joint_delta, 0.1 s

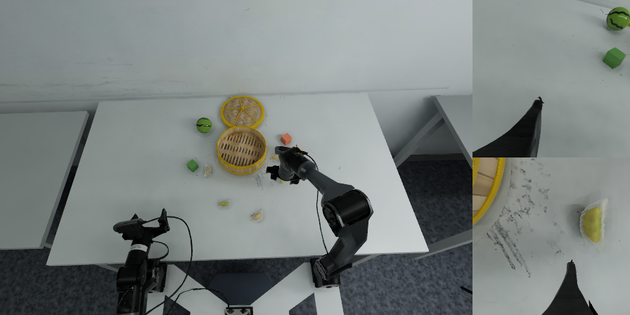R joints 21 100 -65 -6 52 42, 323 -187 71, 15 -3 -99, -26 -97 -1, 55. L joints 3 1 -1 -2 27 -10, 171 300 130, 92 2 -39, 10 -98 18, 100. Camera -130 -6 996, 52 0 -86, -2 -100 -2

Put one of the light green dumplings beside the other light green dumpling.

R501517492476485526499
